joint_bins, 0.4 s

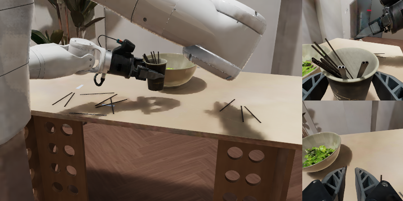R joints -78 -27 63 -93 75 17 -11, 569 -354 127, 86 11 -50, 6 -99 -12, 15. L joints 67 -96 -61 -65 3 9 -34, 511 -198 104, 45 -86 -25, -89 -46 0, 63. Camera -513 -510 450, 88 29 -38, 31 -95 0

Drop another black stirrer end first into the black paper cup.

160 104 119 159 133 172 95 49 128 128 128 128 128 128 128 159
